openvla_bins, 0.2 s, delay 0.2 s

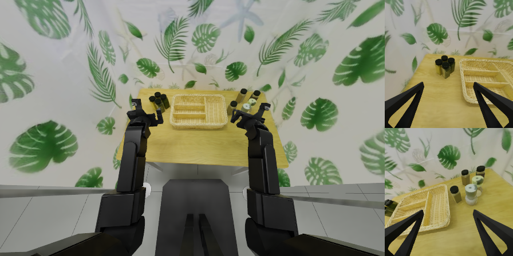R 257 -71 546, -1 -61 79, 95 25 20, 100. L -212 -88 536, -3 -65 76, 100 -4 0, 99. Base. Camera 642, 0 -50 -87

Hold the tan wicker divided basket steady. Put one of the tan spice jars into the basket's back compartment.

128 128 128 128 128 128 253 128 128 128 128 128 128 252 136 130 128
